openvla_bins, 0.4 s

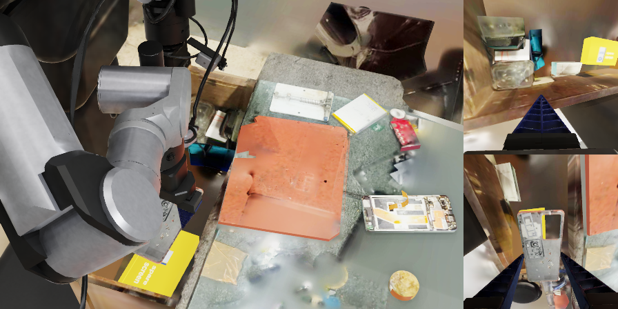R -116 104 994, 1 62 78, 91 32 -27, 73. L -128 -108 1242, 5 82 57, -32 55 -77, 0. Camera 869, 0 -62 -78

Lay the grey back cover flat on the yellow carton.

113 161 176 128 127 127 155 128 128 128 128 128 128 0
